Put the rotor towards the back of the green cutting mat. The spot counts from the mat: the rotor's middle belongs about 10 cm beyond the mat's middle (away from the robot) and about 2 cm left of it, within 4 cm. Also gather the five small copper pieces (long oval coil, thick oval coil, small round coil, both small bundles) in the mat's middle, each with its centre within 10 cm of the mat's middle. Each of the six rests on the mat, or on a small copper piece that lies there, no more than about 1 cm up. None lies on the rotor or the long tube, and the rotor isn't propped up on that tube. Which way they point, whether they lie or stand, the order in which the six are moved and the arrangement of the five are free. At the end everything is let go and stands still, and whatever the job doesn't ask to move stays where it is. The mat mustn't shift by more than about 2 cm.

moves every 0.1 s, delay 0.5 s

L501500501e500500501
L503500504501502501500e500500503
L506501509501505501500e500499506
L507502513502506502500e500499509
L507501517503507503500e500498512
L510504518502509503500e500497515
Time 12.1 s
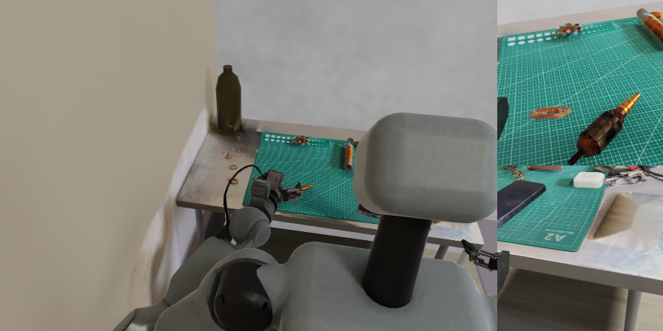C537 R656699428491530595600505508101e636703273 L533692484535527590593501463100e445707356

L509506520502510504500e500496517
L508508520501512505500e500496518
L506510519501512506500e500495519
L502512519500512507500e500494519
L501515516499513507500e500493520
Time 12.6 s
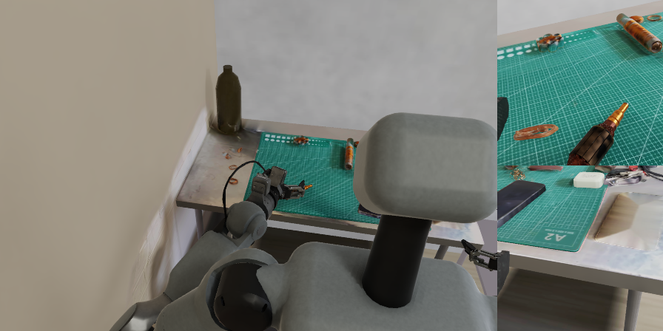C537 R656699428491530595600505508101e636703273 L538692488545525586588505453100e445707360

L496515515498512507500e499493519
L493517512497511507500e499492518
L490516509497511507500e499492517
L488516507496511506500e500492516
L486515506495509506500e500492515
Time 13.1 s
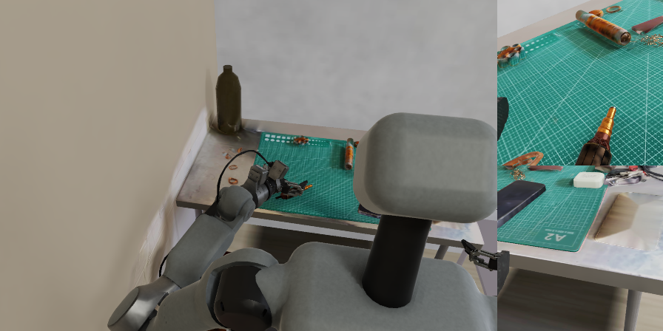C537 R656699428491530595600505508101e636703273 L544697495562529573573514433100e445704370

L485514504495508506500e500493513
L487511501496507504500e499494511
L488509501497505503500e499494508
L490508500497503503500e499496506
L493504501498502502500e500497504
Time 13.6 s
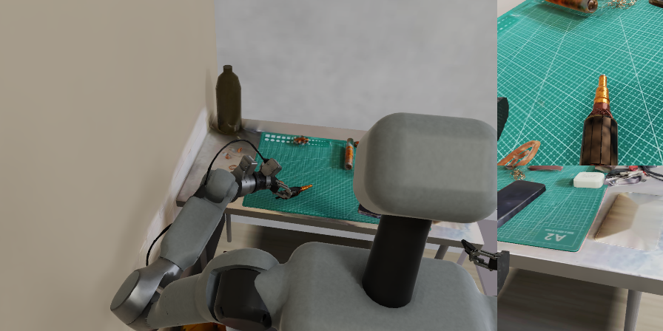C537 R656699428491530595600505508101e636703273 L541705498572541555553517417100e445701378

L496502501e500498503
L498501502
hold
hold
hold
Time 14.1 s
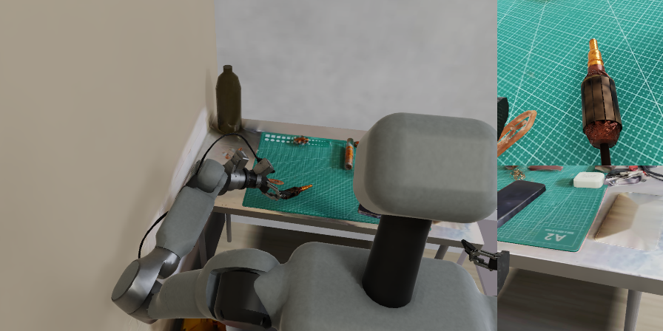C537 R656699428491530595600505508101e636703273 L536710498575549545543515411100e445698383

hold
L509506504500500500464
L519511508500500500464
L524518509500500499474
L521521509500500499492
L514525507e508504505
L509526506e505502503
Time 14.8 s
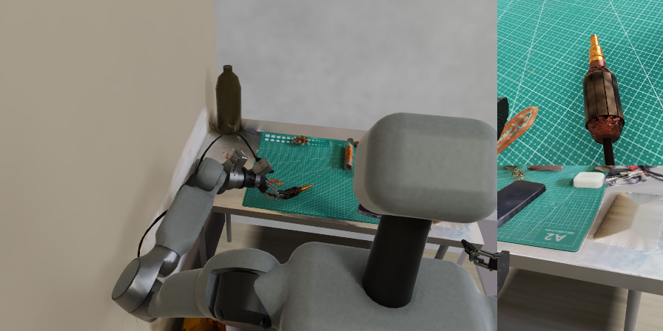C537 R656699428491530595600505508101e636703273 L536711499575550544543515411096e446698384

L504523505
L503518504
L502509503500499500460
L501503501500500500460
L501501500500500500460
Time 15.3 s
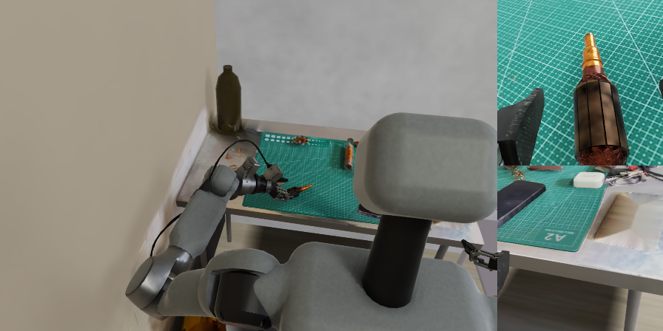C537 R656699428491530595600505508101e636703273 L545720502575549544543515411065e451702387

L501501500499500500465
L501501499499500500469
L501501499500500500469
L501501500500500500469
L502488502
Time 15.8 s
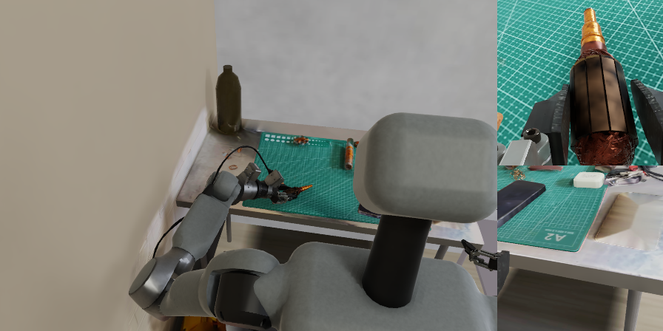C537 R656699428491530595600505508101e636703273 L545726504575549544543515411033e453702387

L504475504
L506460506
L506452508
L504467506
L501483503
L500495500
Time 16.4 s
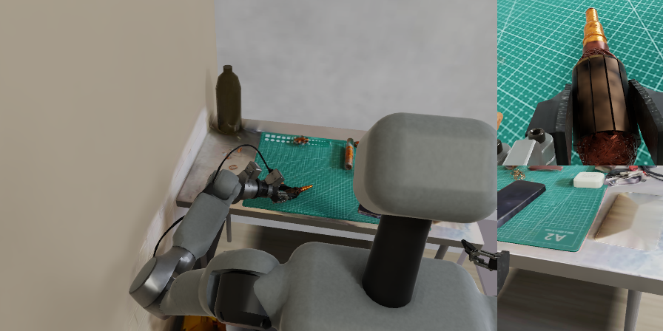C537 R656699428491530595600505508101e636703273 L546725504574551544543514411032e453702388

L500495500
L500495500
L500495500
L500495500
L500496500
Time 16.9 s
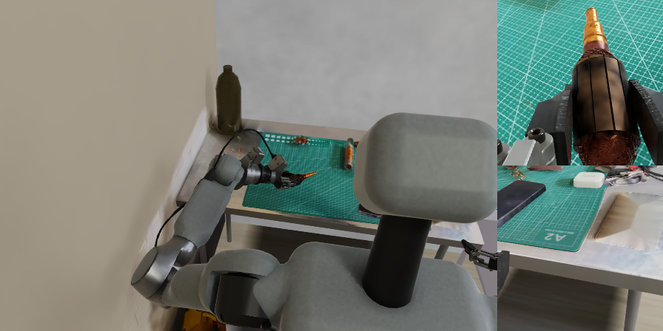C537 R656699428491530595600505508101e636703273 L547713506574550544543514411032e453699393

L500497501
hold
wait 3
L508500511499497499490
L516500522498495499490
L522501527498495499490
